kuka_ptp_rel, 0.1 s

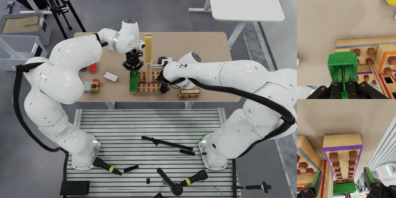R joints 55 -8 -13 -150 56 153 83, 344 -53 53, 0 52 -85, -100 -1 0, 80. L joints -32 11 -1 -114 -8 111 -30, 428 101 80, -26 0 -97, 2 -100 -1, 3. Camera -192 -1 1043, 41 1 -91, 0 -100 -1

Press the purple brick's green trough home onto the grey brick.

R: GRIP(79.3)
